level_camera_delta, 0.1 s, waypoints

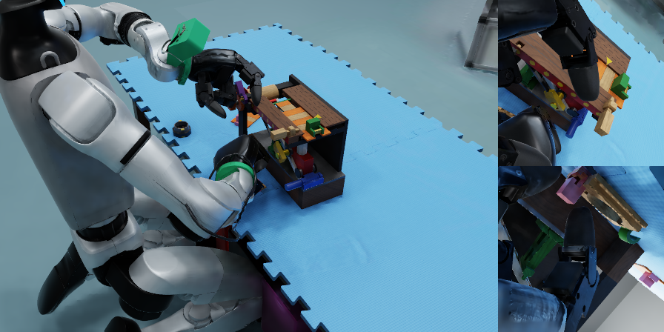R 7 630 745, 57 75 34, -40 -12 91, 25, tips 6 69 125, 3 103 118, -42 46 51. L -16 436 720, 42 48 -77, -91 15 -40, 52, tips -8 -56 130, -9 -117 125, -46 -48 60. Camera 655, 0 62 79, 100 0 0

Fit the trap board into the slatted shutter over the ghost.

R505505504500500500493t500501500i500499500m500500500 L501499500500500500505t500499500
